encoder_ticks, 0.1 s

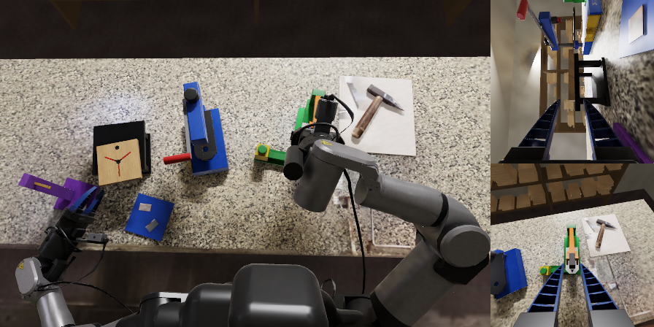R joints -120 -65 71 -106 -84 94 -9, 470 -142 290, 63 -12 -76, -19 -98 0, 31. L joints 23 61 22 -66 -10 -70 111, 338 512 106, 88 -48 0, 0 -1 -100, 45. Camera 147 1 1083, 28 5 -96, 2 -100 -4
679,1304,2856,841,1092,3117,1943,31,2311,2738,2303,1297,1930,1247,3314,45

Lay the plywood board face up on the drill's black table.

679,1304,2856,841,1092,3117,1943,32,2309,2736,2302,1296,1931,1252,3320,46
